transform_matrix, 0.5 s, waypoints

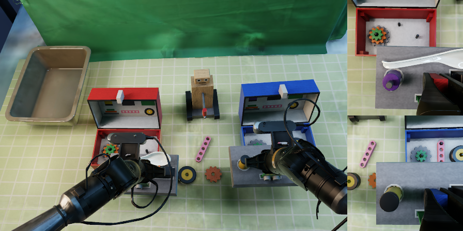R 270 -162 135, 36 2 -93, 5 -100 -1, 18. L 242 165 128, 37 0 -93, -1 -100 -1, 18. Camera -2 5 851, 49 10 -87, 5 -100 -8
right matrix: 0.933 0.053 0.357 0.270 0.047 -0.999 0.024 -0.162 0.358 -0.005 -0.934 0.135; gripper: 0.018
left matrix: 0.929 -0.007 0.369 0.242 -0.009 -1.000 0.004 0.165 0.369 -0.007 -0.929 0.128; gripper: 0.018

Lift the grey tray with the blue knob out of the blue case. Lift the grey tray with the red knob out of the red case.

right matrix: 0.926 0.032 0.376 0.212 0.029 -0.999 0.013 -0.130 0.376 -0.001 -0.927 0.112; gripper: 0.000
left matrix: 0.928 0.002 0.372 0.187 0.002 -1.000 0.000 0.126 0.372 0.001 -0.928 0.094; gripper: 0.000
